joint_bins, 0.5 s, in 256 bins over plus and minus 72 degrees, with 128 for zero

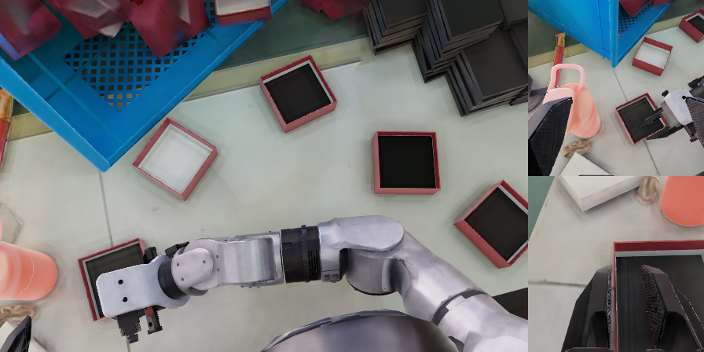R joints -60 5 71 20 37 29 15, 161 221 47, -8 83 -55, 100 9 -1, 20. L joints 35 63 101 -37 -58 85 -63, 163 281 265, 76 -30 -58, -35 -94 1, 82. Camera 111 34 714, 26 -6 -96, -23 -97 0

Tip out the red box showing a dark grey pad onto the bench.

129 128 128 126 127 128 126 62 128 128 128 128 128 128 128 255
